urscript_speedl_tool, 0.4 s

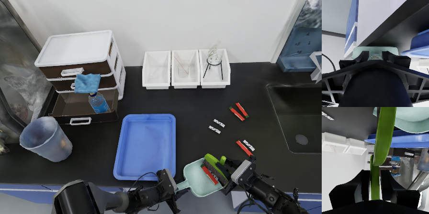R 161 706 249, -61 33 72, -73 10 -67, 16. L 11 812 196, 76 54 35, -42 1 91, 26. Camera 852, -7 81 59, 100 9 0

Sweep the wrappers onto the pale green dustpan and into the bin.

speedl(in_tool([-0.012, 0.039, 0.007, -0.27, -0.02, -0.10]), a=5) # right
rq_move(224) # right
speedl(in_tool([0.000, 0.000, -0.001, 0.00, 0.01, 0.00]), a=5) # left
rq_move(255) # left
